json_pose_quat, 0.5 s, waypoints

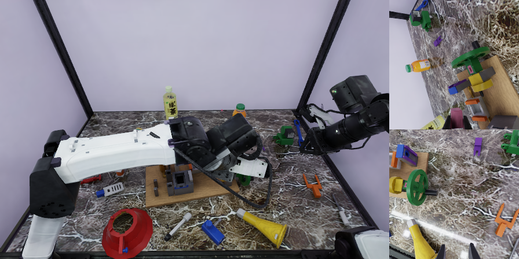R 230 -324 230, 41 26 -88, 27 -95 -15, 22. L 203 -108 219, 57 -41 -71, -67 27 -69, 12. Camera -171 -6 653, 76 1 -65, 0 -100 -1
{"right": {"position": [0.230, -0.324, 0.230], "rotation": [0.106, -0.962, -0.117, -0.225], "gripper": 0.022}, "left": {"position": [0.203, -0.108, 0.219], "rotation": [0.144, -0.492, 0.785, -0.349], "gripper": 0.012}}

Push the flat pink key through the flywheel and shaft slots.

{"right": {"position": [0.236, -0.331, 0.222], "rotation": [0.080, -0.962, -0.125, -0.230]}, "left": {"position": [0.233, -0.110, 0.185], "rotation": [-0.050, -0.611, 0.738, -0.280], "gripper": 0.000}}
